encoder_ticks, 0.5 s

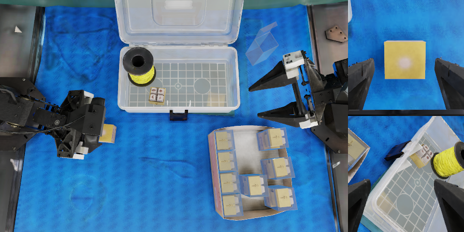R joints -13 -42 67 75 20 -128, -2 -176 189, -14 86 -49, 67 44 59, 62. L joints -14 -19 59 7 28 -15, -50 200 74, -3 -39 -92, -100 8 0, 56. Camera -138 10 678, 20 0 -98, 1 -100 0
1901,1572,2814,2905,2276,587,62,1893,1834,2717,2131,2361,1875,56

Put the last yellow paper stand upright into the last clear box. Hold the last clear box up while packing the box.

1886,1566,2858,2958,1864,1068,62,1893,1834,2717,2131,2361,1875,56
